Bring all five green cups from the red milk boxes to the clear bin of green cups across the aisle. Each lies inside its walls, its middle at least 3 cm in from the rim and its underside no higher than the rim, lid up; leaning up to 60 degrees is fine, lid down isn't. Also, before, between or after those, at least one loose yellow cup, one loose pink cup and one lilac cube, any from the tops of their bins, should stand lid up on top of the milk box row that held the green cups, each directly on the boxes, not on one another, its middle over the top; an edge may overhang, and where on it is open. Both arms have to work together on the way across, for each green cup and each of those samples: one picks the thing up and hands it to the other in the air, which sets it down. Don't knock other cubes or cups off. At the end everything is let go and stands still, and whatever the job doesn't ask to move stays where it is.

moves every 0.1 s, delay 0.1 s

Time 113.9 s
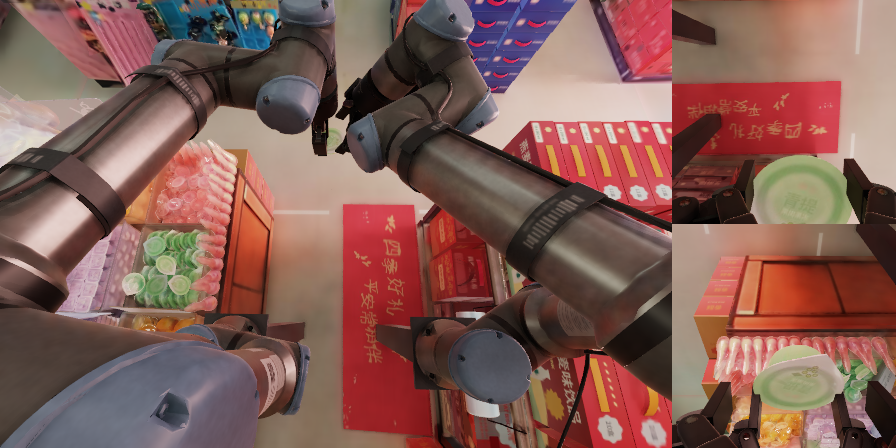C571 R499639352450587500500500400087 L492644352500600500501500600061

R500496500 L500496501
R499496500 L500496501
R499496500 L500497500
R500498499 L500497501
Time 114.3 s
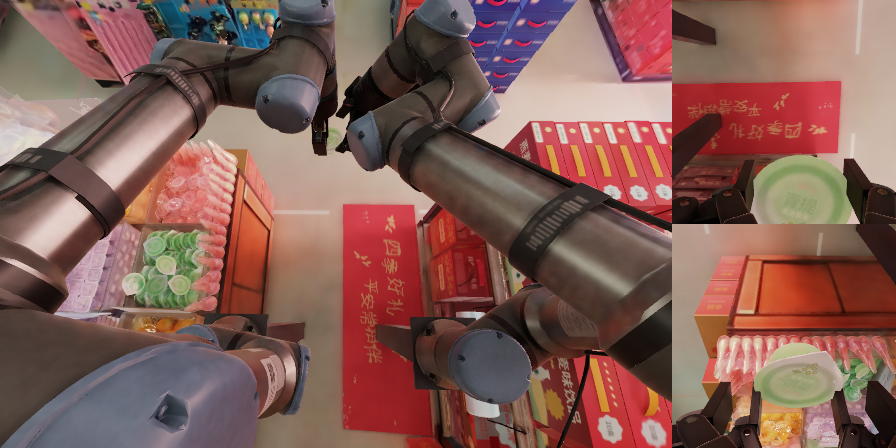C571 R500637352450587500500500400087 L492644352500600500501500600061

L500498501
L500498501
L500498501
L500498501
L500498501
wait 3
L496503503
L482513511500498500490
L461529523500495500490
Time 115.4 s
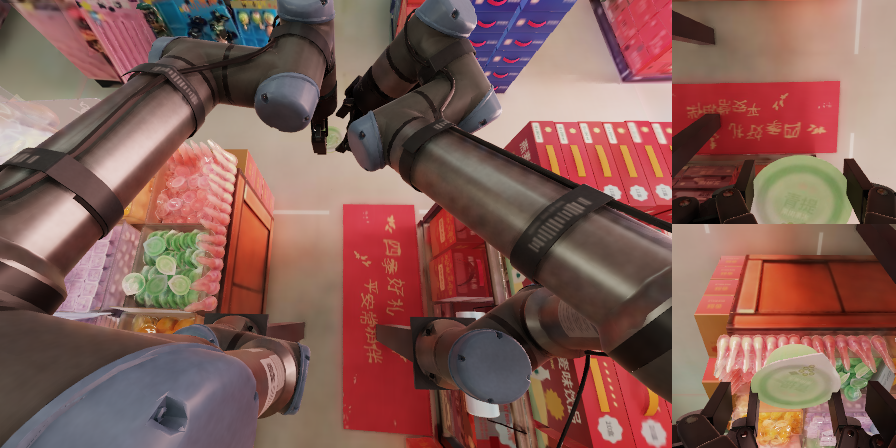C571 R500637352450587500500500400087 L491644353500600500501500600061

L437547530499492500490
L416560533499490500490
L396571529499488500490
L381578519499486500490
